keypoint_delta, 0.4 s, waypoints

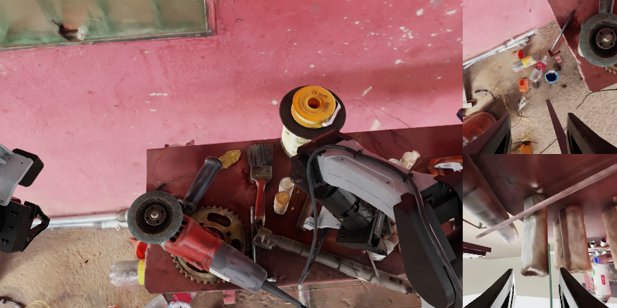R 266 763 241, 64 72 -28, 38 1 92, 38. L -322 602 231, 15 92 37, 94 -1 -34, 48. Camera 844, -2 87 49, 100 2 0

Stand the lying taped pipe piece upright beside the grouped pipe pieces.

R533391494391562536414559534 L500500500496500502504500498
